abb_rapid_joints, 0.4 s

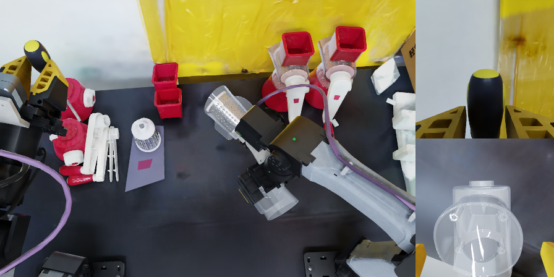R joints 43 87 73 -75 -2 13, 187 -127 151, -1 3 -100, 51 -86 -3, 92. L joints -14 48 66 -10 0 0, 287 240 490, 96 -23 14, -23 -97 0, 27. Camera 9 15 969, 32 -1 -95, -4 -100 0
T_ROB_R: MoveAbsJ [43.2,87.3,72.8,-74.9,-1.6,12.5], vmax, fine, tool0;
T_ROB_R: g_MoveTo 91.6;
T_ROB_L: MoveAbsJ [-13.6,48.0,65.6,-9.8,0.0,0.1], vmax, fine, tool0;
T_ROB_L: g_MoveTo 27.4;

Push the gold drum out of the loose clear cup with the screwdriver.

T_ROB_R: MoveAbsJ [40.8,89.1,88.5,-87.5,-1.4,8.0], vmax, fine, tool0;
T_ROB_R: g_MoveTo 93.0;
T_ROB_L: g_MoveTo 0.0;
